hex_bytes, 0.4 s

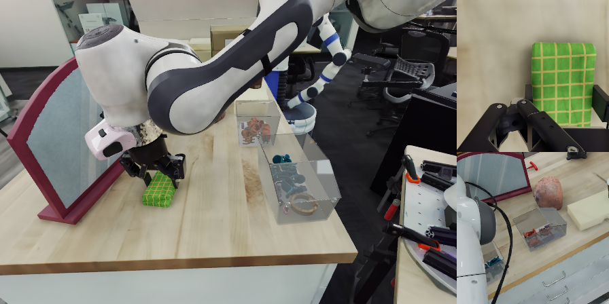R -165 373 415, 3 98 21, 100 -1 -10, 64. Camera 393, -1 56 83, 100 1 0

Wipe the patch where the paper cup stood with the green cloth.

679804789800800800BA9
